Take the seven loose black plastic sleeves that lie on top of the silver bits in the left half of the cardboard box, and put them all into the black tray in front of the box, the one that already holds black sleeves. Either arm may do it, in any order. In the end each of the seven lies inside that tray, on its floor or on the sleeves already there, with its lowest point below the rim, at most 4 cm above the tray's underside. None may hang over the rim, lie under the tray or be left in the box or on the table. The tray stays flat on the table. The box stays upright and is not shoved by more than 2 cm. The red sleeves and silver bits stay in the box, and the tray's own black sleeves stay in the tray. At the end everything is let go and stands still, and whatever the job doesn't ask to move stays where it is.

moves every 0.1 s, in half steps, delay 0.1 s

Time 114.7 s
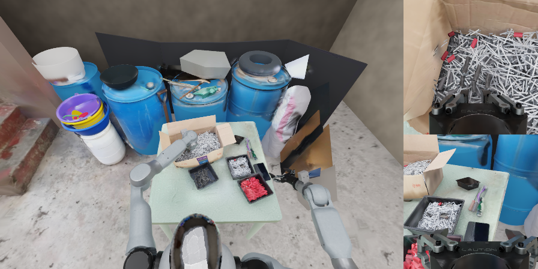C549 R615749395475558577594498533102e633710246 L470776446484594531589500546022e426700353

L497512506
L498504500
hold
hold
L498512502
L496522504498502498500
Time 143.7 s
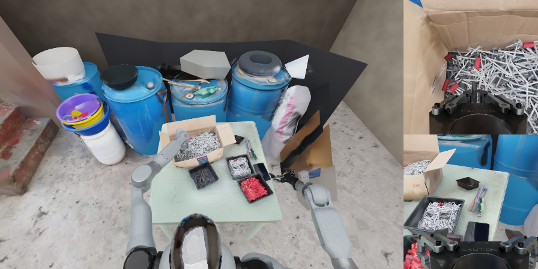C549 R615749395475558577594498533102e633710246 L459785458487592536596503529011e426703353

L500504498500500500493
L500504498500498500493
L500504498498500500493
L500504498
L500504498
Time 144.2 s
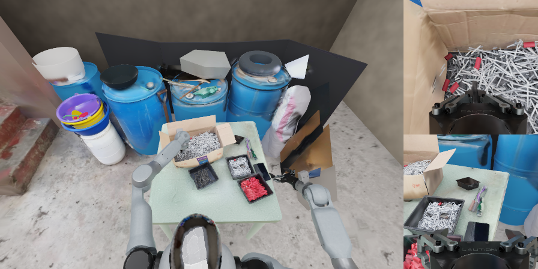C549 R615749395475558577594498533102e633710246 L459785458486592536596503529008e426703353

hold
L500504498
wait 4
L503480494500500498493
L509458487
L520420478504502500493
L533394470508504499493
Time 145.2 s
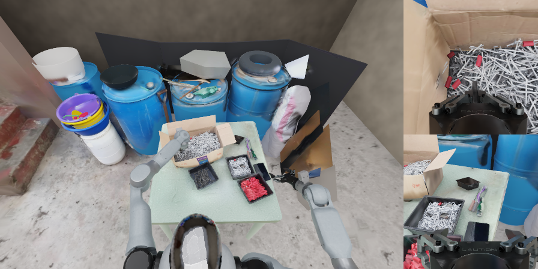C549 R615749395475558577594498533102e633710246 L459780456486593534596503529008e424701352

L549392451512506499493
L562402433516508500493
L580434413516512500493
L588456401516512500493
L588480393514510503493
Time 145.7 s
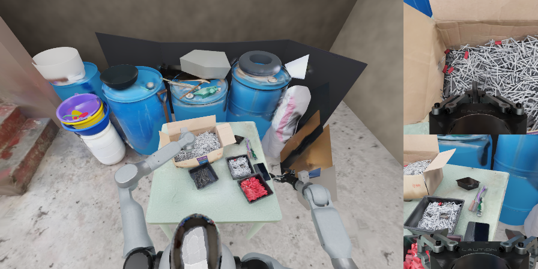C549 R615749395475558577594498533102e633710246 L472758440488588545596500526008e413692349

L590486394512510503493e504468498
L588506395506508501493e522466504
L582520397
L567558411
L559584428
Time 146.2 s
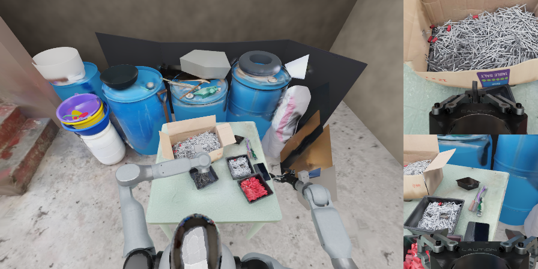C549 R615749395475558577594498533102e633710246 L494761414489585552597499523008e416688349

L533600452e535516512
L523594471e531512511
L505578487
L505568489
L504544498
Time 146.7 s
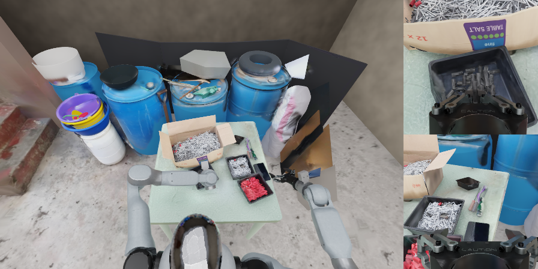C549 R615749395475558577594498533102e633710246 L501784404489585551598499521008e423695352

L504528498
L502510502502500500516
L500502502502500500516
L500496504502500500513e504488502
L500498504e504488502
